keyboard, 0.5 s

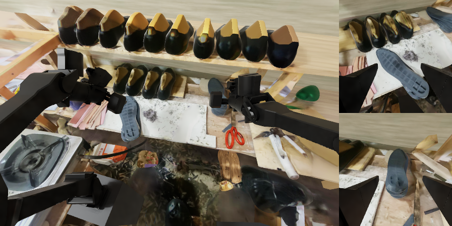R 247 462 433, 0 58 82, 100 1 -1, 86. L -213 408 380, 33 76 56, 86 0 -51, 86. Camera 591, -1 80 60, 100 1 0

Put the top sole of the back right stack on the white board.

R> a6 f6 w6 L> a1 f1 w1 e1 x1
